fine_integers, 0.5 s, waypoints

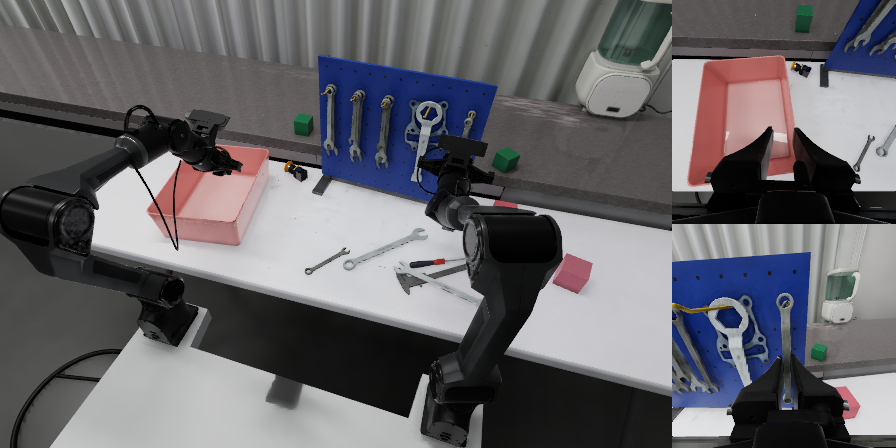R 468 -217 257, 100 -5 -8, -5 -100 -1, 8. L 300 302 213, 61 2 -79, 0 -100 -3, 26. Camera -303 -180 765, 66 22 -72, 32 -95 0
46775,-21735,25698,22870,-672,21192,824,30005,30206,21349,-29435,160,-10098,2582

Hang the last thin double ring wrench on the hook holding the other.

46784,-21758,25712,22871,-671,21193,0,29973,29788,20177,-29926,-13,-9416,2616
